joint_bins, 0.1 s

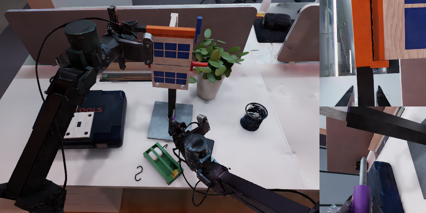R joints 41 92 54 28 18 77, 404 -8 206, 89 40 -20, -7 -32 -95, 16. L joints -22 110 139 -31 4 91, 512 100 504, 90 -44 -5, -5 2 -100, 15. Camera 4 -4 815, 61 6 -79, 5 -100 -3

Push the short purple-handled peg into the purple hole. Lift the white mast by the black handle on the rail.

128 129 130 128 127 129 0 128 128 128 128 127 128 0
